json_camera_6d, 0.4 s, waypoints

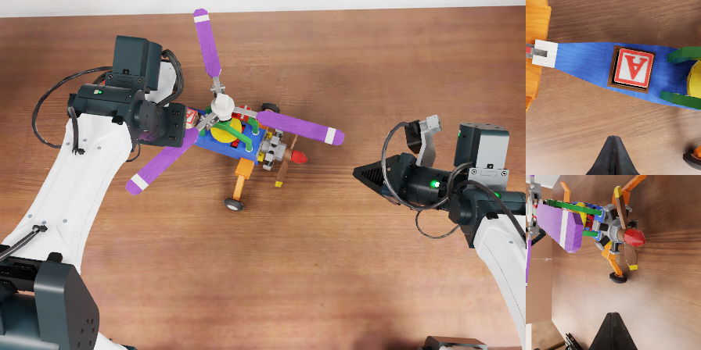R 158 -3 782, -77 -19 61, 55 29 79, 0. L -165 -81 824, 6 -2 100, 99 13 -5, 0. Camera 904, -1 -36 -93
{"right": {"position": [0.158, -0.003, 0.782], "rotation": [0.326, -0.939, 0.114, 0.548, 0.286, 0.786], "gripper": 0.000}, "left": {"position": [-0.165, -0.081, 0.824], "rotation": [0.128, -0.991, -0.029, 0.990, 0.130, -0.052], "gripper": 0.000}}

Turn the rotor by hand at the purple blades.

{"right": {"position": [0.158, -0.004, 0.782], "rotation": [0.323, -0.939, 0.116, 0.550, 0.287, 0.785], "gripper": 0.000}, "left": {"position": [-0.135, -0.046, 0.791], "rotation": [0.211, -0.974, -0.081, 0.972, 0.218, -0.090], "gripper": 0.000}}
